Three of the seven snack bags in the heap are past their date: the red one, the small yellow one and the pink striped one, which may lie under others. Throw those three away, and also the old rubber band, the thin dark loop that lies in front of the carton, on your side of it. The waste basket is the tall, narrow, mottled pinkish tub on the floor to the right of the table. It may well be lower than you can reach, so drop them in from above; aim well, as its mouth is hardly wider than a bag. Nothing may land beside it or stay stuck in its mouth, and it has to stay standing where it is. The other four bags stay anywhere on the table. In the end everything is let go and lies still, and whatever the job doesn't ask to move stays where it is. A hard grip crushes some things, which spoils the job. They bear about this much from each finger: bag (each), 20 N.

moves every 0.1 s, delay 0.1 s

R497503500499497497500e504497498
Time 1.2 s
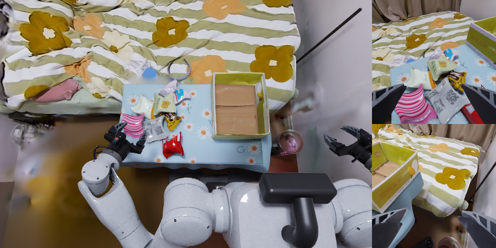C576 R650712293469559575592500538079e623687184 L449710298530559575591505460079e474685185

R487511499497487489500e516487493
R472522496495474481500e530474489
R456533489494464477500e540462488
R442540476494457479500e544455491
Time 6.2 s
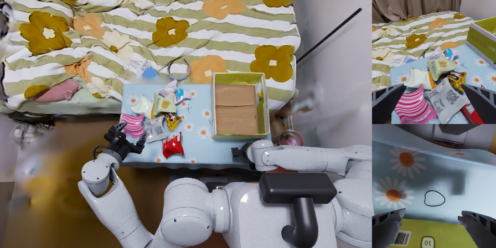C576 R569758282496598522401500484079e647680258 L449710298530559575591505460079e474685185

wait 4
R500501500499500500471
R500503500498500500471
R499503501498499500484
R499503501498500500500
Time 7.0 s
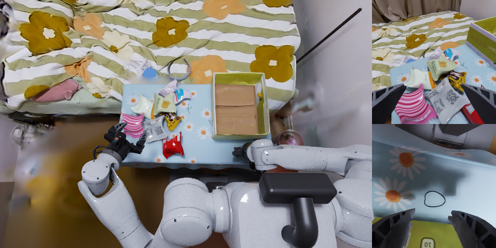C576 R569759282497598521401500484052e647680258 L449710298530559575591505460079e474685185

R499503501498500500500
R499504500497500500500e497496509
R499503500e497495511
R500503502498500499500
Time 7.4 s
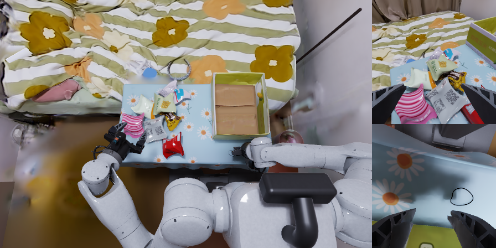C576 R568760282497598517401500484051e646679260 L449710298530559575591505460079e474685185

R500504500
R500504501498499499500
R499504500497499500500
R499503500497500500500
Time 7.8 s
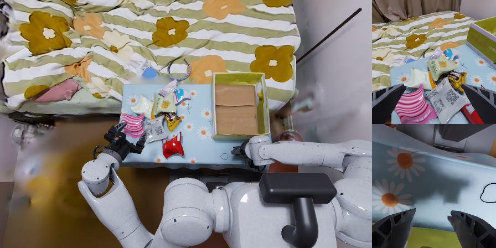C576 R569762282498599514401500483051e645679262 L449710298530559575591505460079e474685185

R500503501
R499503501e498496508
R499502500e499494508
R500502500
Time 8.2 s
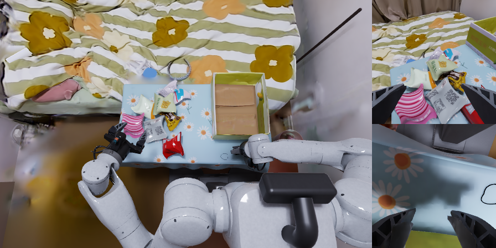C576 R568763282498599512401500484051e645679263 L449710298530559575591505460079e474685185

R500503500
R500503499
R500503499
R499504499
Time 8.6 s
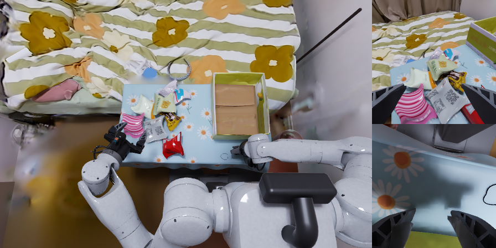C576 R568764283498599513401500484051e645678264 L449710298530559575591505460079e474685185

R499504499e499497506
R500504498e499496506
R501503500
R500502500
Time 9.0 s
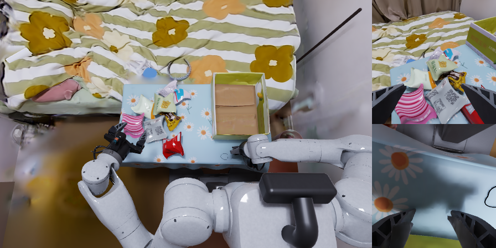C576 R568765283498599512401500484051e644677266 L449710298530559575591505460079e474685185

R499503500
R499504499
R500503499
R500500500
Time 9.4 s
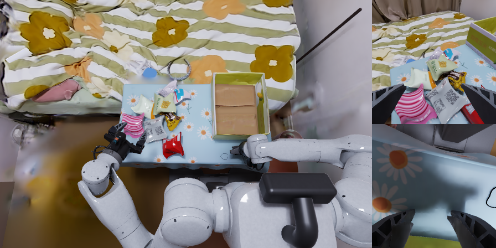C576 R568766283498599513401500483050e644677266 L449710298530559575591505460079e474685185

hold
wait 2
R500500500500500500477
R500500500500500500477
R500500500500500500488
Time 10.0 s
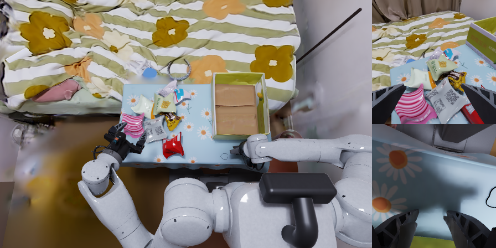C576 R568766283498599513401500483035e644677266 L449710298530559575591505460079e474685185

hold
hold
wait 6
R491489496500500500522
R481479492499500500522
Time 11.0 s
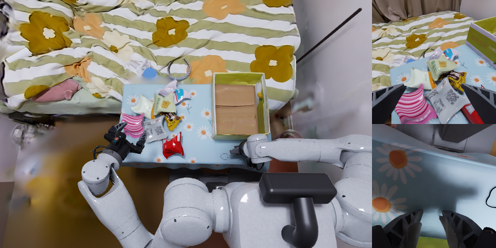C576 R568765283499599512401501484033e643678266 L449710298530559575591505460079e474685185

R476483492498499501512
R481494495
R485500495499500501500e487499513
R487501494498500500500e487497515
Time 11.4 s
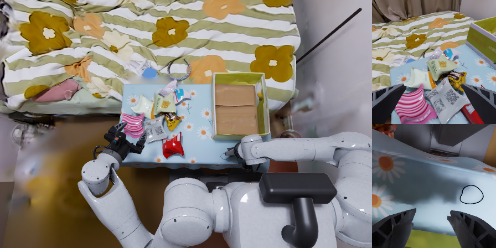C576 R561761280499599510401500483050e638680269 L449710298530559575591505460079e474685185

R489500497
R489500496499500500500
R492500495
R493500496e491494512
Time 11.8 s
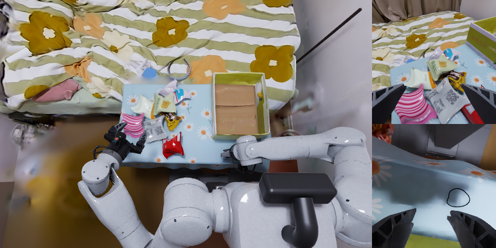C576 R557761278499600508401500483050e634679273 L449710298530559575591505460079e474685185

R492501496498500500500e490492514
R493500499
R494500499
R494501497
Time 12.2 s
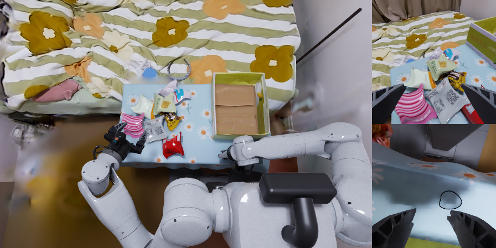C576 R554761276499600507401500483050e630678277 L449710298530559575591505460079e474685185

R495501496e491493511
R495501496499500500500e491490513
R496500500
R496500500
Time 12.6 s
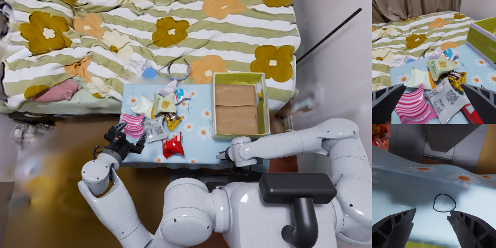C576 R552761275499600506401500483050e628676280 L449710298530559575591505460079e474685185

R497500498499500500500
R497500498e492492510
R496500498e491490512
R497500501
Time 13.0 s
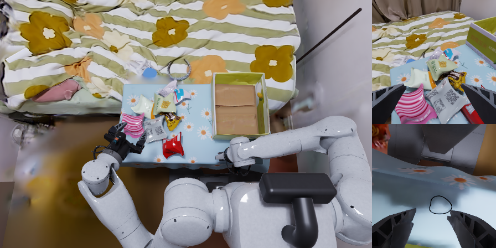C576 R550761274499600505401500484050e626675281 L449710298530559575591505460079e474685185

R497500499
R496500498499500500500
R496501498e492493508
R496501499e491491510
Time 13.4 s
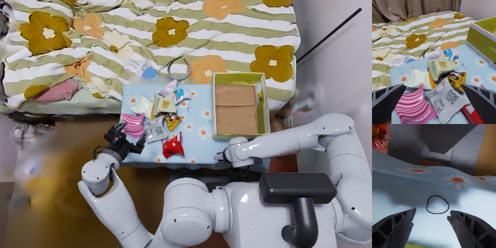C576 R549762274499600504401500484050e624674283 L449710298530559575591505460079e474685185

R497500501
hold
hold
Re497496503
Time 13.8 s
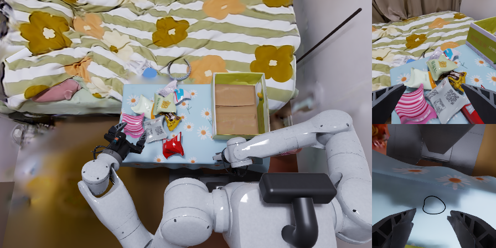C576 R548762274499600504401500483050e621672286 L449710298530559575591505460079e474685185

Re497496503
hold
hold
hold
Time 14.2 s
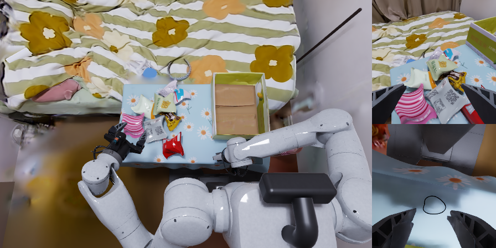C576 R548762274499600504401500483050e621671286 L449710298530559575591505460079e474685185

R500501499
R500503499
R500503500
R500503500e495495505
R500504499e494494505
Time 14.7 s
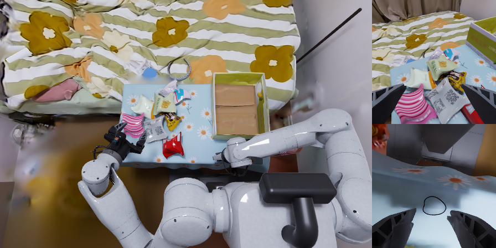C576 R548762273499600504401500484050e621671286 L449710298530559575591505460079e474685185

R501502501
R500503500
R500503500
R500503499
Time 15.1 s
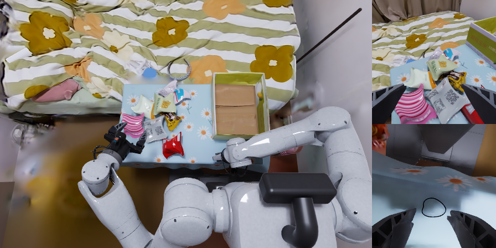C576 R548764274499600504401500483050e619670288 L449710298530559575591505460079e474685185

R500503499
R500504499e496497503
R500503499e495496504
R501503501
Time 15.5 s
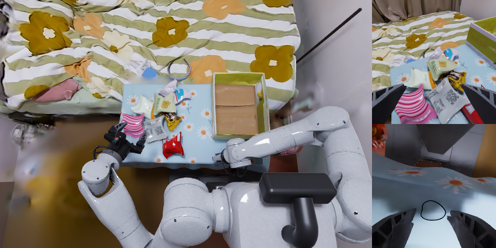C576 R548765273499600504401500484050e619670288 L449710298530559575591505460079e474685185

R500503501
R500503500
R500503499
R500504498
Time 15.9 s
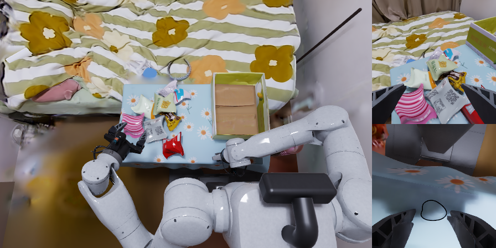C576 R548766274499600504401500484050e618670288 L449710298530559575591505460079e474685185

R500503499
R500500500
hold
R500499500
R501498500
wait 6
R500500500500500500478
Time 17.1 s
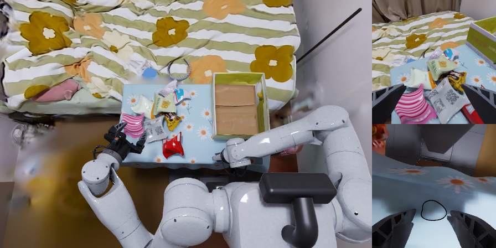C576 R548766274499600504401500483050e618669288 L449710298530559575591505460079e474685185

R500500500500500500478
R500500500500500500488
R500500500500500500494
R500500500500500500494
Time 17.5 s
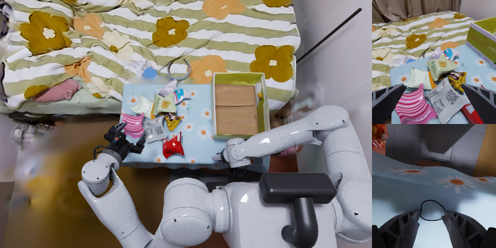C576 R548766274499600504401500483035e618669288 L449710298530559575591505460079e474685185

R500500500500500500494
R500500500500500500504
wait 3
R501477501499501501500
R503455501498503501500
R519454509495507504500
R536463513492510505500
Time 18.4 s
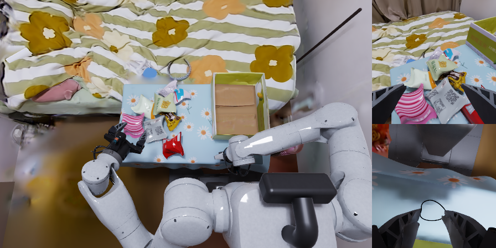C576 R550755273498600500401498486035e624664288 L449710298530559575591505460079e474685185

R546468517492512505500
R545468516492512505500
R546468517491513505500
R545467518491513505500
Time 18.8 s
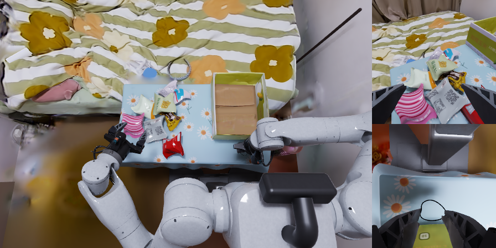C576 R568741277490599486401490503035e647652278 L449710298530559575591505460079e474685185

R546468518492513505500
R546468518492513505500
R547468518492513504500
R547469519492513504500
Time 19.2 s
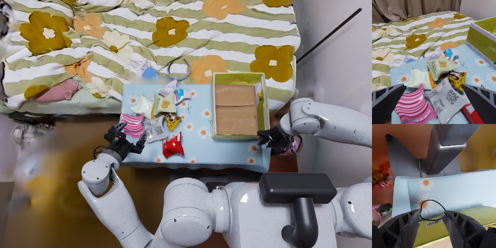C576 R586727282479594474404485521035e663642261 L449710298530559575591505460079e474685185

R547469518491513504500
R547469519492513504500
R528482514497508502500
R510496508500504500500
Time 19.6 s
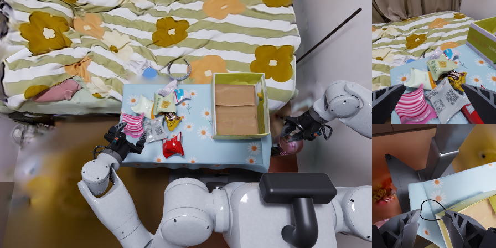C576 R604715288469589466409483538035e669637248 L449710298530559575591505460079e474685185

hold
hold
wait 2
R500503502e500501502
R502510508500504499500e499502505
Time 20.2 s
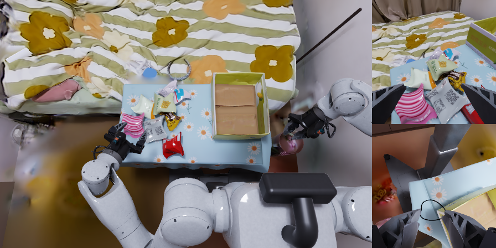C576 R605715289468589467410483540035e669637248 L449710298530559575591505460079e474685185

R505520517500508498500e497505508
R510531523500512496500e496508512
R514542529501515495500e494511515
R520552533502517494500e492515517
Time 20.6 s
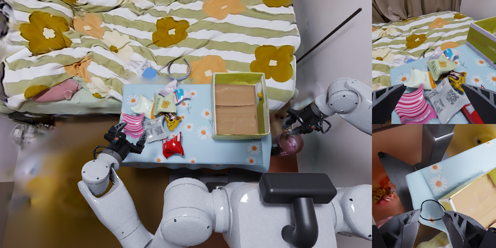C576 R608724297467591473416485552035e668639251 L449710298530559575591505460079e474685185

R527563534502519492500e490520518
R534572532504519490500e488525519
R541578529506517488500e486529517
R548582522506515486500e484534515
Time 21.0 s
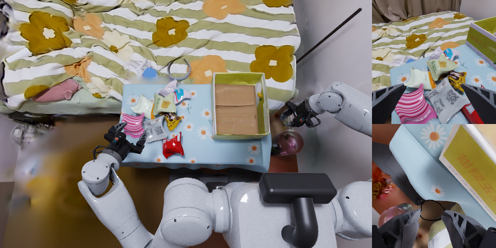C576 R620750313474596488432490572035e664648258 L449710298530559575591505460079e474685185

R553583515507513485500e482537511
R556582505509510484500e481539506
R558578496509507483500e481540502
R556570486508503483500e479540497
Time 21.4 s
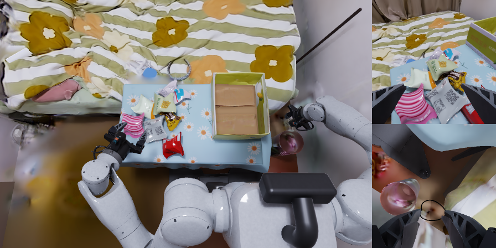C576 R643783321496600506443493582035e657662262 L449710298530559575591505460079e474685185

R552562480508499483500e479539493
R546554474507497485500e480536489
R539545471506495487500e481533487
R533536470505493488500e482528486
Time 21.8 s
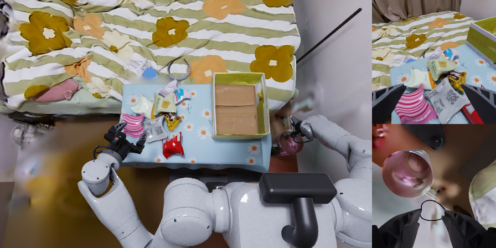C576 R664806315518596520440495580035e649677260 L449710298530559575591505460079e474685185

R525528470503492490500e484524486
R517522473502493492500e487519487
R511515479501495495500e490514489
R505509487500497498500e494508493
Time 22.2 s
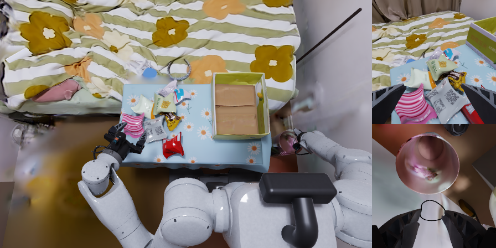C576 R674816306528592528432499573035e643686255 L449710298530559575591505460079e474685185

R502504494e497503497
R500502498
R499501499
hold
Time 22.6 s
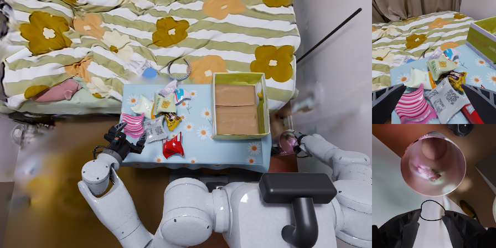C576 R675817304529591528431500572035e642687254 L449710298530559575591505460079e474685185

hold
hold
R499501499500499500540
R499500500500499500540
R500500500500500500532
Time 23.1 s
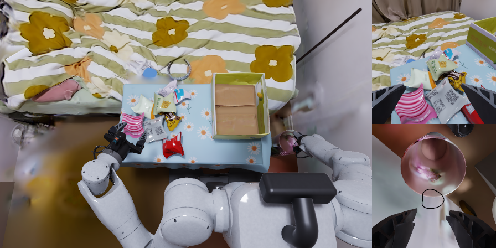C576 R675818303529591528430500572056e642687254 L449710298530559575591505460079e474685185

R501500500500500499513
hold
hold
hold
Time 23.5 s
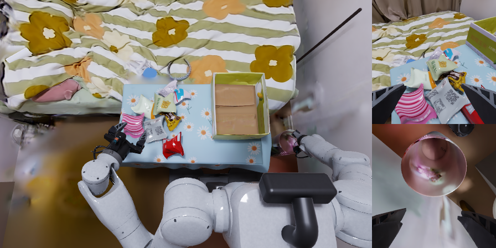C576 R675818303529591528430500572079e641687254 L449710298530559575591505460079e474685185

hold
hold
hold
hold
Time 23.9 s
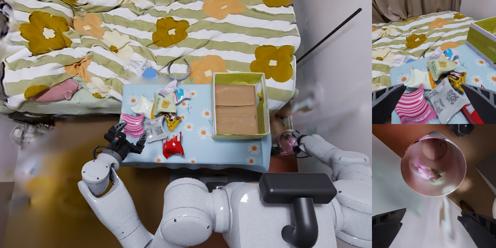C576 R675818303529591528430500572079e641688254 L449710298530559575591505460079e474685185

hold
L497502501500500501500e499500500
L489507502499499505500e496499501
L477513505498498511500e493497501
L467518507498497515500e489496502
L457521507498497520500e487494503
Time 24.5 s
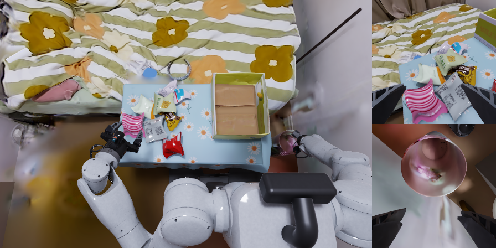C576 R675818303530591528430500572079e641688254 L442713300521562575591515462079e471684186

L450521508498498524500e484493504
L446518510498499527500e481491505
L443515512498502531500e478490506
L445509515499505533500e477489508
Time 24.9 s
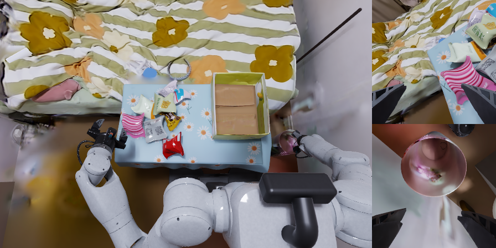C576 R675818303530591528430500572079e641688254 L419720304493566575580549464079e464681188

L450503518500508534500e477487509
L459498521500512535500e476486510
L470496525500516534500e476485512
L484496528500521533500e476484514
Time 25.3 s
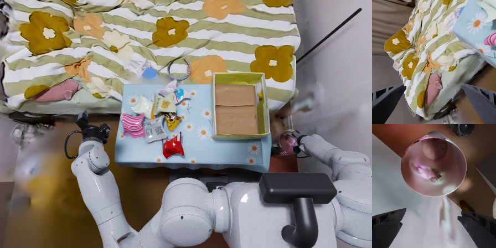C576 R675818303530591528430500572079e641688254 L399718314471555579538582457079e455676192

L497500527499525531500e477483514
L510506524497527527500e478483515
L520513519495529523500e479482516
L528519512494531519500e480482517
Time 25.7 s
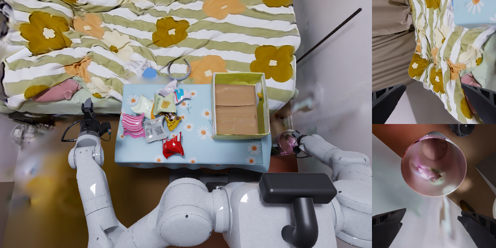C576 R675818303530591528430500572079e641688254 L400717325482543588481586453079e445669198

L531527502492531516500e482483517
L530532493489530512500e484483517
L528534484487528508500e486484517
L523532478487525506500e488485516
